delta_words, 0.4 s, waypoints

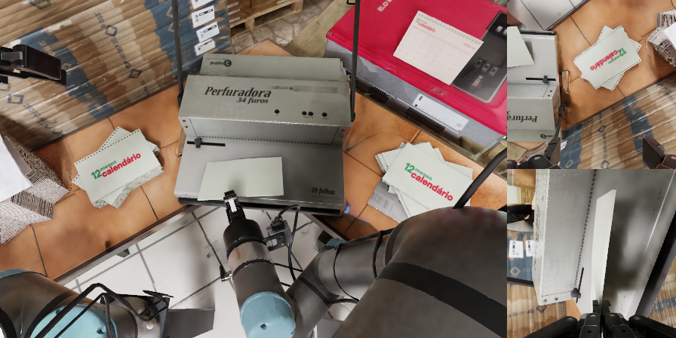R -78 643 229, -27 50 82, 16 87 -47, 4. L -351 347 323, 1 89 45, -100 -2 5, 87. Camera 768, -4 91 42, 100 4 0

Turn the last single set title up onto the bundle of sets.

R right 37 up 73 away 12 tipnear 15 cw 3 tipright 4 close 4 L open 1
